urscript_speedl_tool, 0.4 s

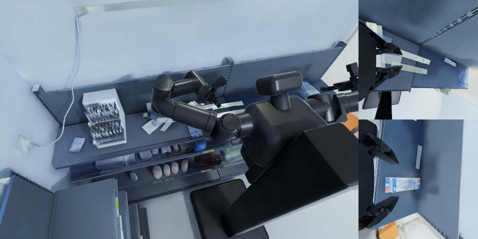R 1000 864 930, -17 74 64, 96 -3 29, 103. L 259 920 834, 48 82 30, 47 5 -88, 38. Camera 1027, 0 80 60, 100 0 0

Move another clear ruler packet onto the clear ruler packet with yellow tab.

speedl(in_tool([0.000, 0.000, 0.000, 0.00, 0.00, 0.00]), a=5) # right
rq_move(1) # right
speedl(in_tool([0.176, 0.045, 0.200, 0.01, -0.03, 0.01]), a=5) # left
rq_move(208) # left
